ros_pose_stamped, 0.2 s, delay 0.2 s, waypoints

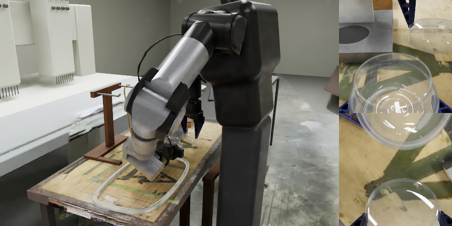R 169 -24 50, 0 1 -100, 94 -34 0, 65. L 203 67 17, 19 -96 -21, -98 -19 0, 72. Camera -344 993 497, 49 -82 -30, -86 -52 0
right_pose: {position: {x: 0.1692, y: -0.0245, z: 0.0500}, orientation: {x: -0.818, y: -0.576, z: -0.004, w: 0.002}}
right_gripper: {position: 0.0649}
left_pose: {position: {x: 0.2029, y: 0.0671, z: 0.0167}, orientation: {x: 0.602, y: -0.493, z: 0.484, w: 0.400}}
left_gripper: {position: 0.0717}

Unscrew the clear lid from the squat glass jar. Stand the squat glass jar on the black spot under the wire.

right_pose: {position: {x: 0.1644, y: -0.0316, z: 0.0310}, orientation: {x: -0.817, y: -0.577, z: -0.002, w: 0.002}}
right_gripper: {position: 0.0240}
left_pose: {position: {x: 0.2031, y: 0.0671, z: 0.0168}, orientation: {x: 0.602, y: -0.493, z: 0.484, w: 0.399}}
left_gripper: {position: 0.0315}
